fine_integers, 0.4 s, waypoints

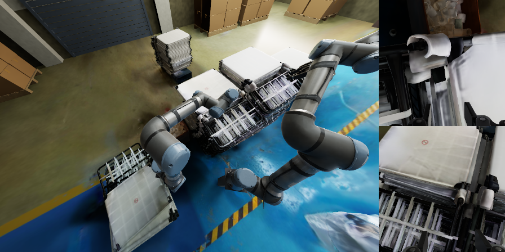R 614 -519 1118, 31 52 -80, 85 -52 0, 60. L 487 -48 863, 31 30 -90, 77 48 43, 44. Camera -105 3 1592, 49 14 -86, 15 -99 -7
61400,-51927,111774,-23661,-13256,-7965,6027,48749,-4750,86346,13969,25864,6396,4415

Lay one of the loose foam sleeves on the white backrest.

61399,-51904,111767,-23676,-13258,-7954,5955,48133,15094,83020,18568,23907,3194,5077
